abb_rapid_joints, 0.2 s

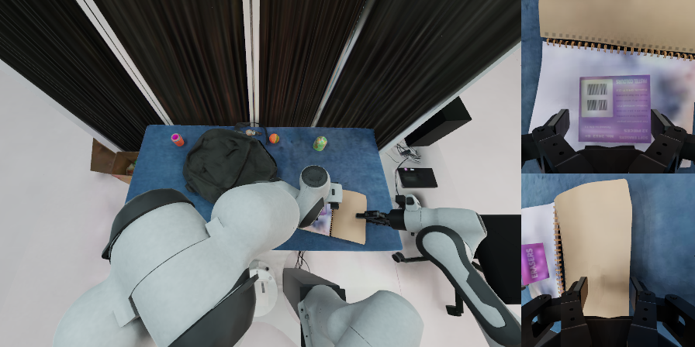R joints 47 -77 -108 -142 -54 120 -43, 327 -430 35, 14 60 -79, -17 -77 -62, 45. L joints -39 29 -12 -124 -16 163 16, 374 -230 44, -1 -27 -96, -100 8 -1, 85. Camera 187 1 848, 36 0 -93, 4 -100 1
T_ROB_R: MoveAbsJ [46.9,-76.8,-108.4,-141.6,-54.3,119.6,-43.5], vmax, fine, tool0;
T_ROB_R: g_MoveTo 45.0;
T_ROB_L: MoveAbsJ [-39.1,28.7,-11.9,-123.9,-16.4,162.7,15.8], vmax, fine, tool0;
T_ROB_L: g_MoveTo 84.9;

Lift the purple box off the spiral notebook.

T_ROB_R: g_MoveTo 45.1;
T_ROB_L: MoveAbsJ [-38.4,24.7,-12.1,-125.8,-16.6,160.0,15.9], vmax, fine, tool0;
T_ROB_L: g_MoveTo 85.0;
